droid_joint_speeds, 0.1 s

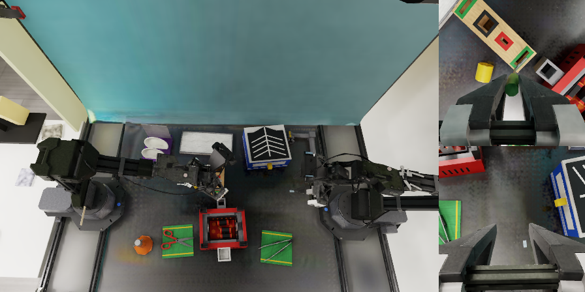R joints -10 -47 50 2 53 -8, 44 -236 217, 7 55 -83, 100 -7 4, 35. L joints 1 7 11 17 59 -51, 62 37 164, 26 -24 -94, -71 -71 -2, 12. Camera -232 8 1034, 44 1 -90, 4 -100 1

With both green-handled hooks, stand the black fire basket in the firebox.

[0.01, -0.11, 0.04, 0.02, 0.00, 0.04, 0.40, -0.01, 0.03, 0.03, 0.01, -0.05, -0.02, 1.00]
